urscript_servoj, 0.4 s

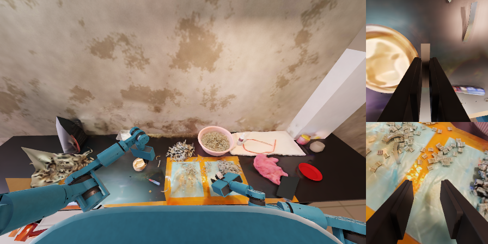R joints 118 -62 9 106 -1 -58 -123, 408 -196 83, 55 33 -76, 52 -85 1, 29. L joints -121 -90 137 -72 -23 94 -28, 538 257 77, 1 -1 -100, -28 -96 1, 7. Torso joints 345. Base. Camera 58 2 857, 76 0 -65, 0 -100 0
servoj([2.0556, -1.0831, 0.1533, 1.8551, -0.0220, -1.0181, -2.1543]) # right
rq_move(153) # right
servoj([-2.1202, -1.5643, 2.3834, -1.2568, -0.3987, 1.6326, -0.4828]) # left
rq_move(232) # left
set_torso([0.345])
set_base([0.000, 0.000, 0.0000])

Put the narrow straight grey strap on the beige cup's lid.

rq_move(152) # right
servoj([-2.1202, -1.5476, 2.3628, -1.2624, -0.4020, 1.6361, -0.4999]) # left
rq_move(239) # left
set_base([0.000, 0.000, 0.0005])
